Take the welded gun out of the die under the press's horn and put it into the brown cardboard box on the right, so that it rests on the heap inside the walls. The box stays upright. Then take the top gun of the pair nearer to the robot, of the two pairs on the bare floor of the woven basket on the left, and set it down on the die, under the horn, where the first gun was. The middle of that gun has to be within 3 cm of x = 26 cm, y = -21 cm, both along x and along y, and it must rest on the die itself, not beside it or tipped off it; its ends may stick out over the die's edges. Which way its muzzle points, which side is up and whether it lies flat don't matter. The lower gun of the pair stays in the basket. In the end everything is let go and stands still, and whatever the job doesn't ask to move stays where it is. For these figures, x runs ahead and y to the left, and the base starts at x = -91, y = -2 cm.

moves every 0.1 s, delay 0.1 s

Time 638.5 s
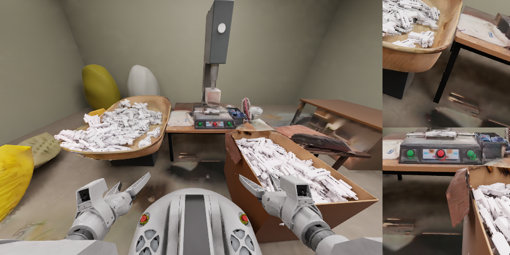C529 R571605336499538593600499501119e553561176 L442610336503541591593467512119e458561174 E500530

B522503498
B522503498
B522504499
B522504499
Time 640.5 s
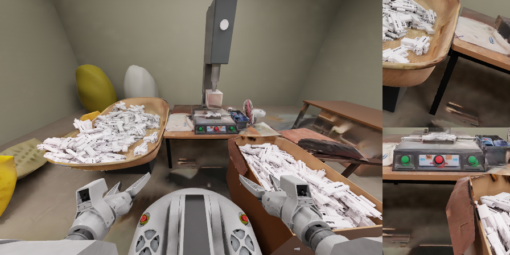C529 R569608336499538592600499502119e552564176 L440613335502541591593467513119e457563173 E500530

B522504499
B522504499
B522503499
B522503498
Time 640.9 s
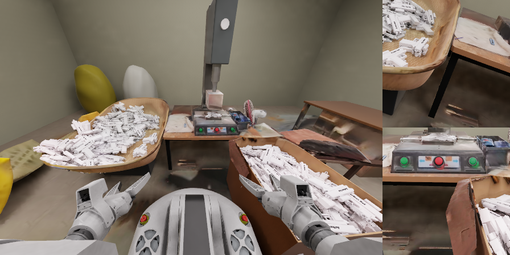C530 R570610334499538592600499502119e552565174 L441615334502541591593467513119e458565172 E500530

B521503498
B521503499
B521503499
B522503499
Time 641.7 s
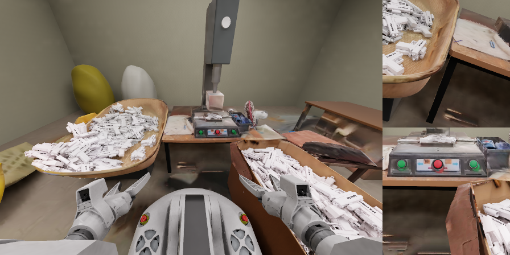C529 R570603333499538593600499501119e552559172 L441608333503541591593467512119e457558171 E500530

B522504499
B522503499
B522503499
B522503499
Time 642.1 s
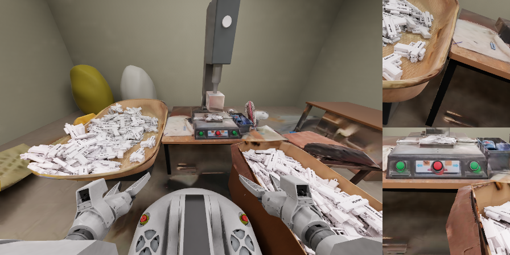C529 R568605334499538593600499501119e550560174 L440610334503541591593467512119e455560172 E500530

B522503499
B522503498
B522503498
B522504498
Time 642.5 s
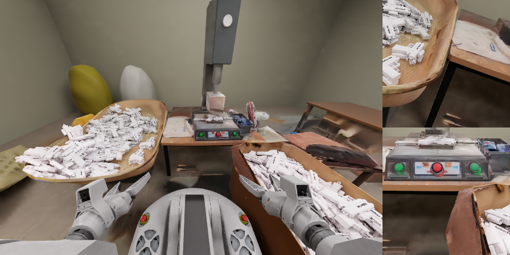C529 R564607338499538593600499501119e546562178 L435612338502541591593467512119e451562176 E500530

B522504499
B522504499
B522503499
B522503498
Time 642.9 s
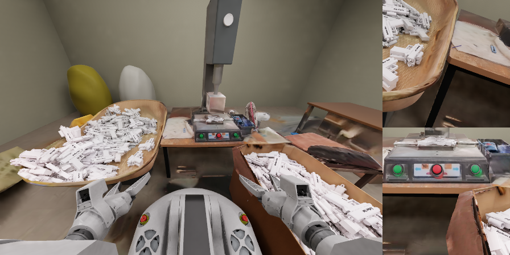C530 R571605335499538593600499501119e552561175 L442610335503541591593467512119e458561173 E500530

B522503498
B521503499
B521503499
B521503499
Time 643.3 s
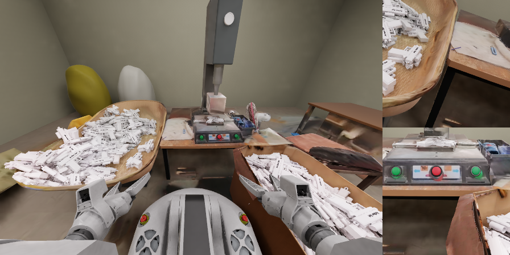C529 R570608336500538593600499500119e550563176 L441612337504541591594467511119e455563175 E500530

B522504499
B522504498
B522504498
B522504498
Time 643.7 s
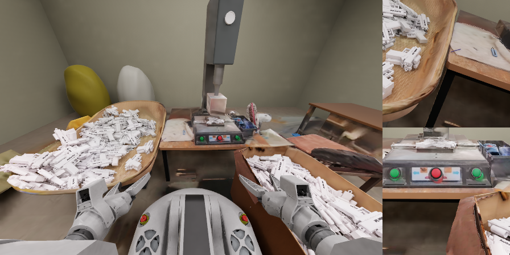C530 R568609334500538593600499501119e549564174 L439613335503541591594467512119e454564173 E500530

B522503499
B522503499
B522503499
B522503498
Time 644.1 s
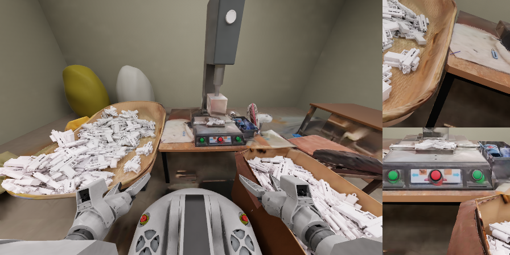C529 R568607335499538592600499502119e551562175 L439611334502541591593467513119e456562172 E500530

B522503498
B522503498
B522504499
B522504499
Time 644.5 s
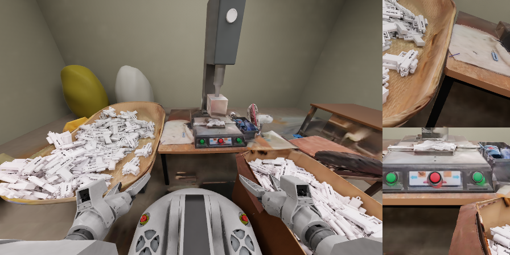C529 R569607338500538593600499501119e551562178 L441612338503541591594467512119e456562176 E500530

B522504499
B522503499
B522503499
B522503498
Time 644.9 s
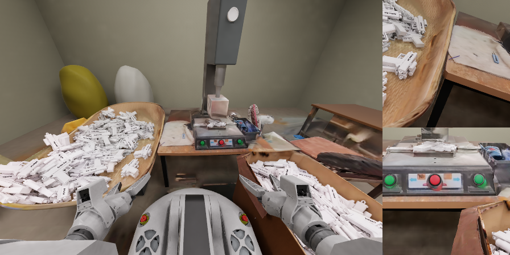C529 R570607336499538593600499501119e552563175 L441612336503541591593467512119e457562174 E500530

B522503498
B522503499
B522504499
B522504499
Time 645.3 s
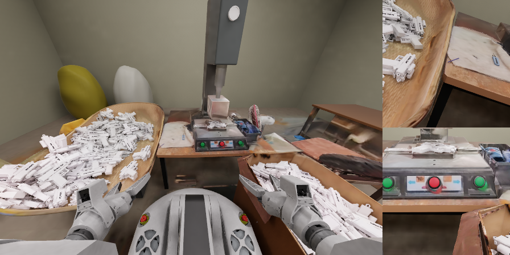C530 R568607335499538592600499502119e551563174 L439612334502541591593467513119e456563172 E500530

B522504498
B521503498
B521503498
B521503499
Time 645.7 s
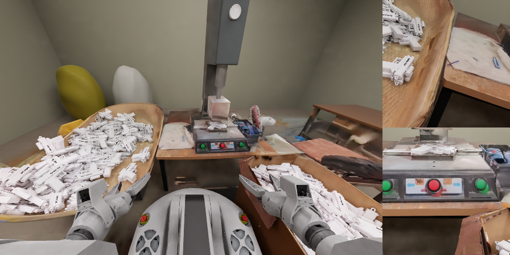C529 R568605336499538592600499502119e551561175 L439610335502541591593467513119e456560173 E500530

B522503499
B522503499
B522503498
B522504498
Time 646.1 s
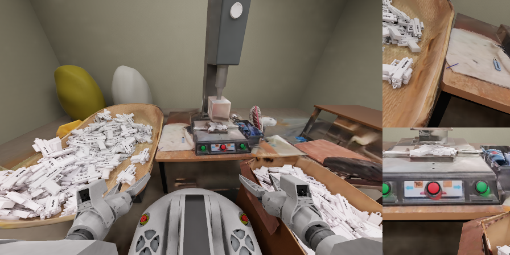C530 R571606340499538593600499501119e552561179 L442610340503541591594467512119e458561178 E500530

B522504498
B522504499
B522504499
B522503499
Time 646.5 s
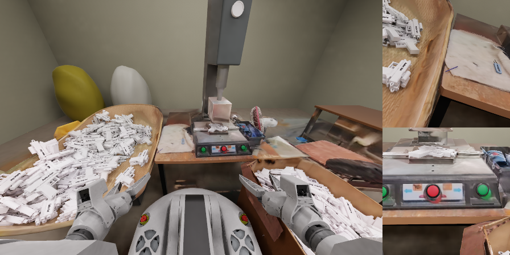C530 R571604330501538593600499500119e551559170 L443608333504541591594467511119e456559170 E500530

B522503498
B522503498
B522503498
B522503499
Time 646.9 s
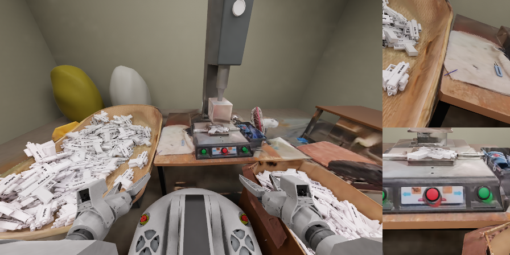C530 R568607335498538592600499502119e551562175 L439611334502541591593467513119e456562172 E500530

B522503499
B522503499
B522503499
B517503499
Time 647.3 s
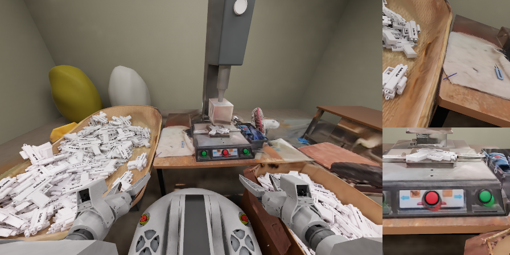C530 R569604334499538593600499501119e551560174 L440609334503541591593467512119e456560172 E500530

B512503499
B507503499
hold
hold
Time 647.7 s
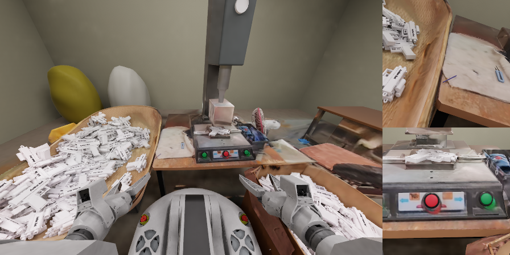C530 R566609339499538592600499502119e549565179 L438614339502541591593467513119e454564177 E500530

hold
hold
R498500508500500500460
R497500516500501500460
R494498528501501500464
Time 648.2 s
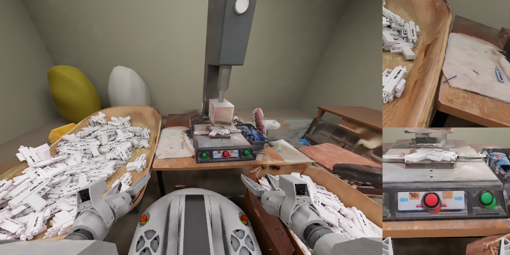C530 R566610341499539592600499501086e549568181 L438614339502541591593467513119e454564177 E500530

R493498535501501500487
R494497530501501500494
R494496531
R493498535501501500500
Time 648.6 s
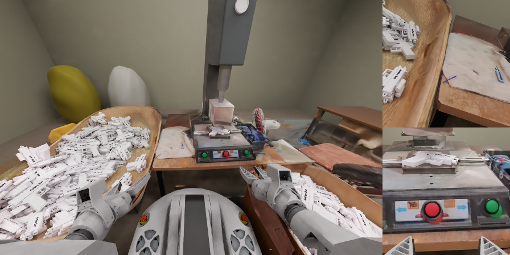C530 R563610353501539592600499499060e550584194 L438614339502541591593467513119e454564177 E500530

R492497539
R495496526
R495496526502501500500
R493499532501502500500
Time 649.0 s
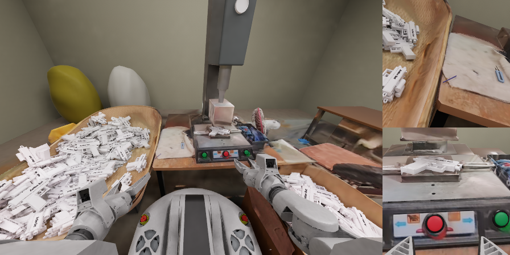C530 R561610364502538593600499498060e550594206 L438614339502541591593467513119e454564177 E500530

R493498538
R496496526
R495496525501502500500
R491499531500503500500
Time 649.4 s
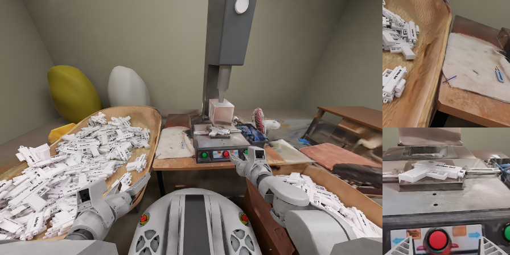C529 R566608375502537593600499498060e557598219 L446611337501541591593467514119e463561176 E500530

R490497537500503500500
R494495525
R493496525501503500500
R490499530500504500500
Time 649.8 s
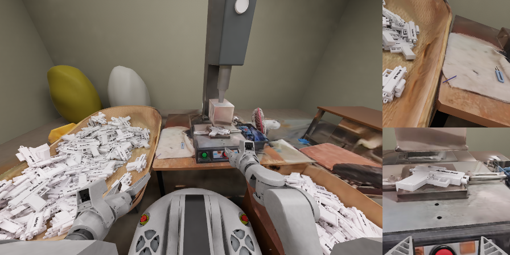C529 R563608386506538592600499494060e553602232 L446611337501541591593467514119e463561176 E500530

R487497536500504501500
R492496524
R490496524500503501500
R487498530499505500500
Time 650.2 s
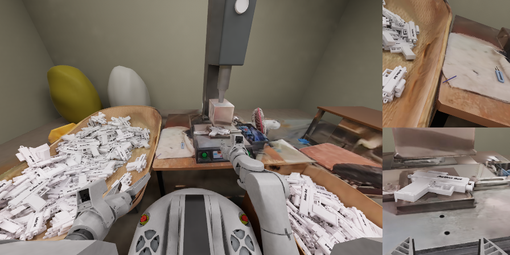C529 R559608397510538592599500489060e547602243 L446611337501541591593467514119e463561176 E500530

R483496535499506500500
R489495523500503501500e494497526
R488494523500503501500e496496526
R488496529499506500500
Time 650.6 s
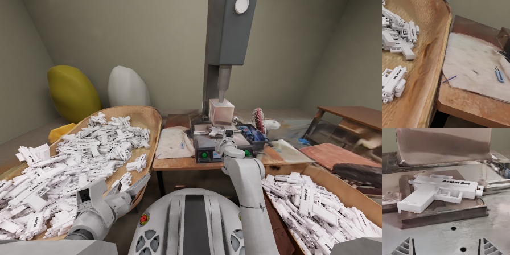C529 R554609407517540590598500482060e541599254 L446611337501541591593467514119e463561176 E500530

R479494534499506501500
R485493523500504501500
R486493519500504501500e498494522
R488495519500505500500e501495524
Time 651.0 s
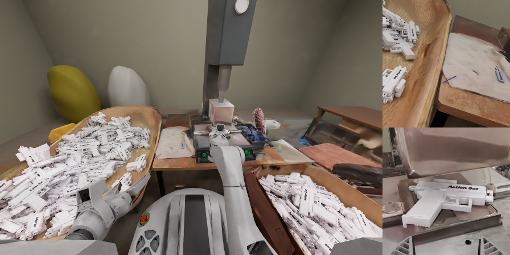C529 R549609417523543587597500474060e534595265 L446611337501541591593467514119e463561176 E500530

R490493520500503499500
R490494517500502500500
R491495513500503501500
R496496508e504498512
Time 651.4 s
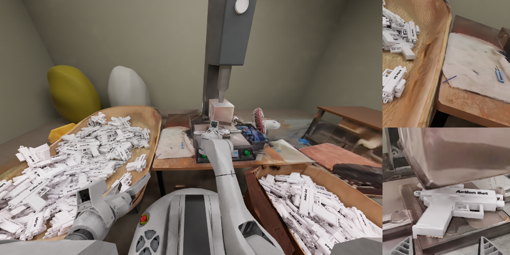C529 R544608423527544586595500470060e533592272 L446611337501541591593467514119e463561176 E500530

R498497507e508501511
R498496508500501499500
R495496507
R495496507501501500500
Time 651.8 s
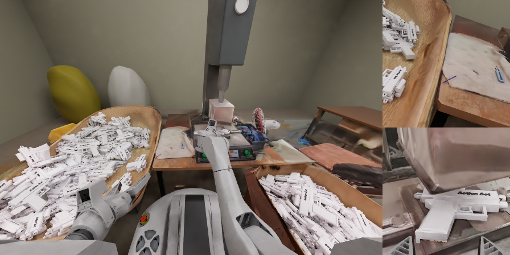C529 R544608426530544585594499467060e534591276 L446611337501541591593467514119e463561176 E500530

R497497506501502500500
R497497506
R497496505e503498509
R499496503e504500507
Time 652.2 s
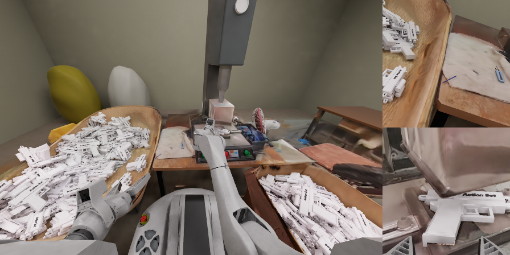C529 R542608428531544584594500465060e533590278 L446611337501541591593467514119e463561176 E500530

R499496502
R498497501
R498497501
R498497501
R498497501
R498497501
R498497501
R499498501
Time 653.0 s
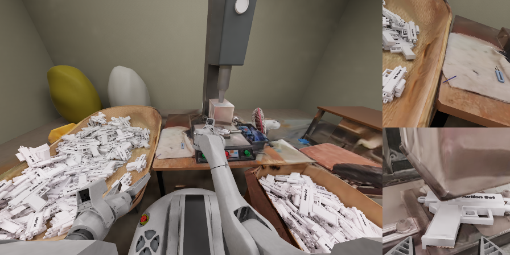C529 R542608428531544584594500465060e533590279 L446611337501541591593467514119e463561176 E500530

hold
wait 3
R501501506499503500500
R503503513499505500500
R508504522500507501500
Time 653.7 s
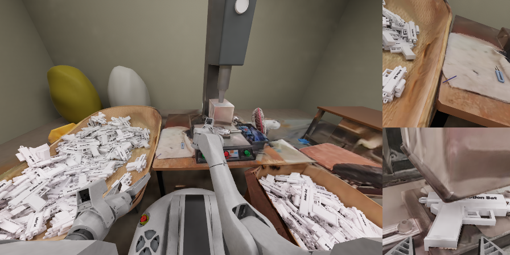C529 R542608430533544583593499464060e533588281 L446611337501541591593467514119e464561176 E500530

R511505525500509500500
R508502521500507500500
R506502517501505500500
R508504514500505500500
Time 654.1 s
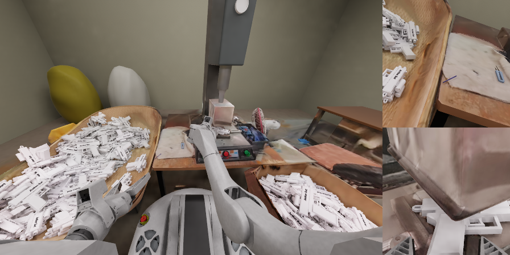C529 R544611438540545580589500455060e530582289 L446611337501541591593467514119e464561176 E500530

R507505511500504500500
R505502510500503500500e506494513
R506503506e507498510
R506501505
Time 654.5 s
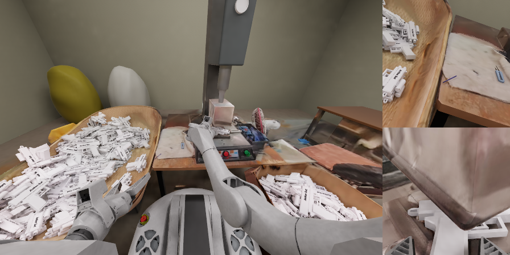C529 R545613442544545578587500451060e530578294 L446611337501541591593467514119e464561176 E500530

R503503503501501499500
R502504503
R502504504500501500500
R503503504
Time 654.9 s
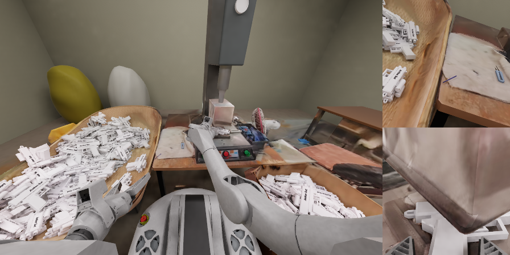C529 R546614444545545578587500450060e531578296 L446611337501541591593467514119e464561176 E500530

R504503503
R503503501
R503502500
R503501500
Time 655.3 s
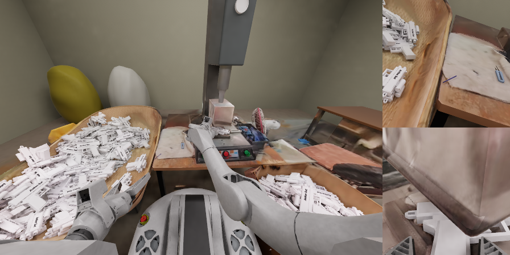C529 R546615444545544577587500450060e531577297 L446611337501541591593467514119e464561176 E500530

R503502500
R502501500
R502501500
R502501500
R502501500
R502501500
hold
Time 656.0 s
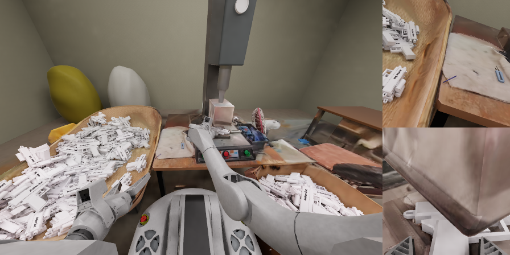C529 R547615444545545577586500450060e532577297 L446611337501541591593467514119e464561176 E500530

hold
hold
R501500500500501500460 L500500500500500500460
R501500500500501500460 L500500500500500500460
R500499500500500500460 L500500500500500500473
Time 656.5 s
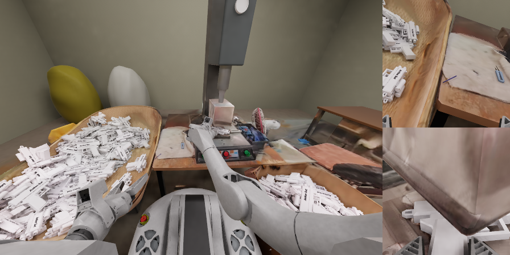C529 R547615445545545577586500449042e532577297 L446611337501541591593467514087e464561176 E500530

R500499500500500500460
R500500500500500500460
hold
hold
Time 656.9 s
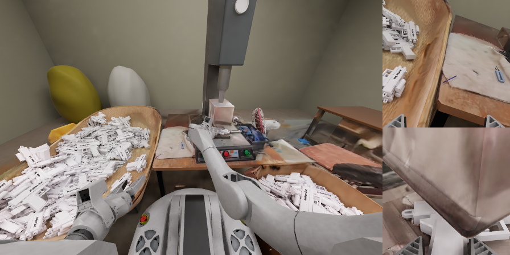C529 R547615445545545577586500449041e531577297 L446611337501541591593467514072e463562176 E500530

hold
R500493499 L496505504498501501500
R500486499 L491510509495502502500
R500491494502500498490 L487513517493503503500e467543526
R500498490505500496490 L484516522492504503500e459552539
R499504490504500497490 L490511520494504503500
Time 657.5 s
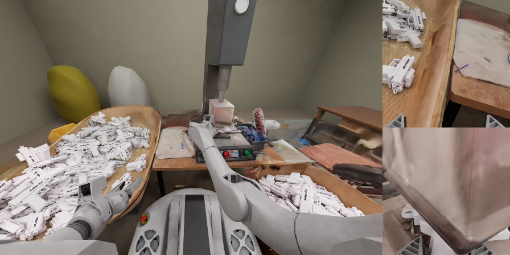C529 R547611444546542578586500449041e531578295 L440618340502550587595471515072e456573183 E500530

R500504487502498498490 L489511521493504503500
R498499485502497499490 L484517521491504504500
R499503482501497499490 L483517525491505505500e461536559
R499503488 L489508518495503503500e469517536
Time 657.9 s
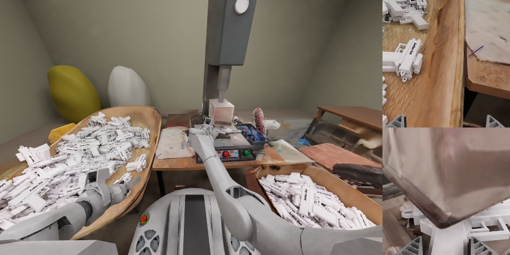C529 R548611439545538581587501451041e533584289 L434626347504561579596477513072e444589200 E500530

R502503484499496499490 L486509517495503503500
R504499479499494499490 L482518518491504504500
R507502474499493499490 L475521522489504506500e427483543
R502504483499495500490 L480512515493502505500e449483528
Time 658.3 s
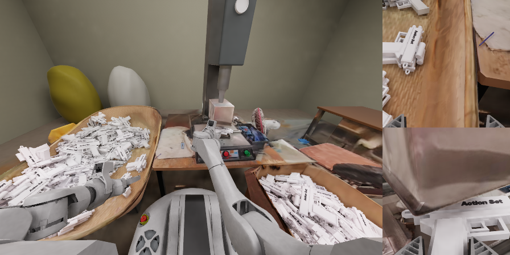C529 R550610432541537583590500456041e536590281 L430632353506569572598481510072e426591215 E500530

R506505481499495500490 L479510517494501505500
R509502475499493500490 L483518519491502504500
R514503470499493499490 L478519524490502505500e462480548
R509504480499496499490 L483509517495502504500e470479529
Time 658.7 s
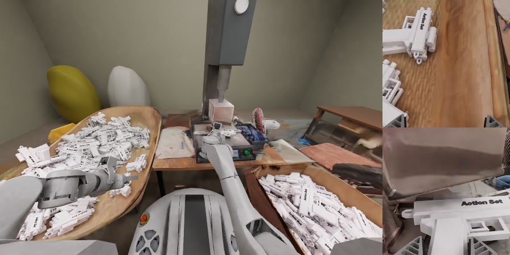C529 R554609424534537586593500463041e542597273 L423641359504578562599487510072e409586229 E500530

R514505481498497499490 L482508518495499504500
R519504476498495500490 L485517520491498503500
R525504471499495499490 L482516527491497503500e480479550
R516505479499497499490 L486507521495498502500e479474532
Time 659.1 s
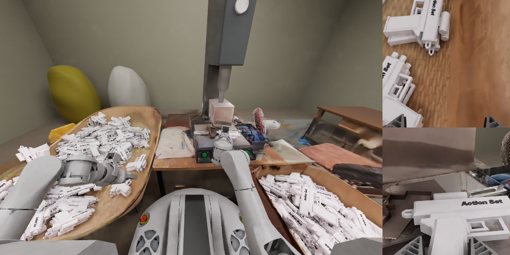C529 R561609416529537588595500469041e549601265 L418648365501585552599492511072e402581244 E500530

R516505480498497499490e511505481 L483503519496494503500
R521504478498496499490 L491509519494492502500
R527504474499497498490 L492508525495490501500e483464541
R517505481 L490501520498493501500
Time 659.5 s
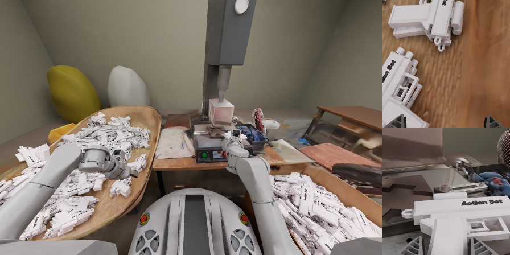C530 R566608403527538589596498471041e550603252 L411654368497590543598495518072e390573256 E500530

R517506482498498498490 L483494518500491502500
R522505479498497498490 L498501513498490500500e485449530
R527505476498497498490 L489495519500487502500e488445535
R516505483 L484486522503490502500
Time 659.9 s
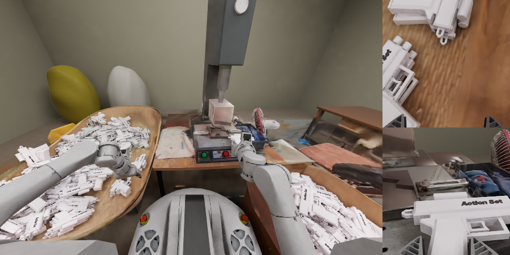C530 R576609396526538589596496474041e557605245 L412659371492593537595496530072e384557268 E500530

R516505483 L490484521504491501500
R522505479499498499490 L499498508500490500500
R527506475498498498490 L495491515502487501500e502462532
R516505483 L493479524505491501500
